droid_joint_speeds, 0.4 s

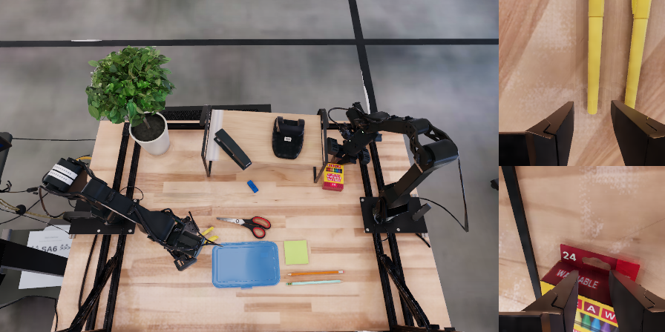R joints -73 95 44 -41 -25 19, 203 -324 27, -16 39 -91, -8 -92 -38, 21. L joints -23 92 48 -45 0 -56, -103 232 36, -1 -1 -100, -85 -53 1, 25. Camera -291 14 1051, 42 -1 -91, -1 -100 1

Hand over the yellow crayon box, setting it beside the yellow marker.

[0.02, -0.08, -0.07, 0.00, 0.00, 0.03, 0.75, 0.00, 0.00, 0.00, 0.00, 0.00, 0.00, 0.67]
